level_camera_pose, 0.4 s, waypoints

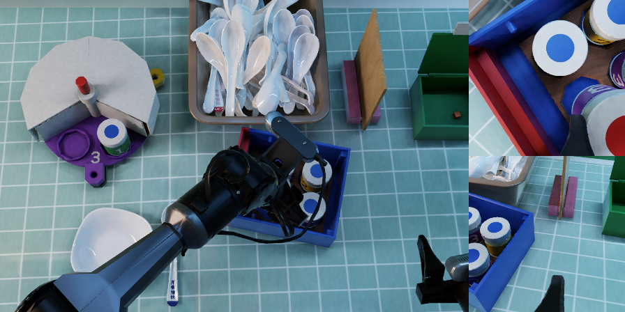R 292 843 176, -17 48 86, 98 -1 19, 69. L 60 907 269, 24 94 24, 71 0 -70, 46. Camera 1034, 0 94 33, 100 0 0
R573711294483548586598499519069 L515727317524594524571500430046

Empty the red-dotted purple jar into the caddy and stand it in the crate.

R573711294483548586598499520070 L515741317523594523571500430001
